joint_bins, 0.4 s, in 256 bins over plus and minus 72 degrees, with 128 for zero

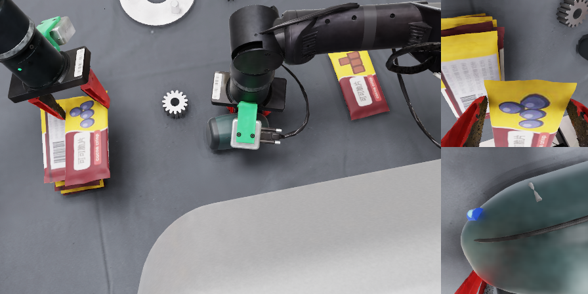R joints 20 167 -89 -22 -86 -82, 431 -53 22, -1 0 -100, 31 95 -1, 45. L joints -34 145 -90 -15 81 -45, 437 191 145, -27 -27 -92, -8 -95 30, 66. Camera 156 57 785, 27 -6 -96, -22 -98 0

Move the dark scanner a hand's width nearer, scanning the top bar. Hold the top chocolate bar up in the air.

131 112 170 124 137 164 0 144 118 128 70 101 170 64
